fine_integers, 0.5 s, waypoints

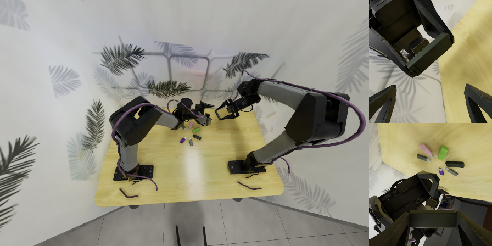R 266 -166 162, -14 79 -59, -79 -45 -42, 52. L 292 -126 142, 16 -98 -15, -54 4 -84, 79. Camera -46 61 645, 48 -5 -88, -5 -100 3
26627,-16567,16193,-20801,9446,6597,5232,29240,-12642,14208,7768,-20688,18558,7924

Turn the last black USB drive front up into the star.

25585,-15463,21917,-16133,14669,10704,4609,25957,-12445,21523,246,-20880,23686,7352
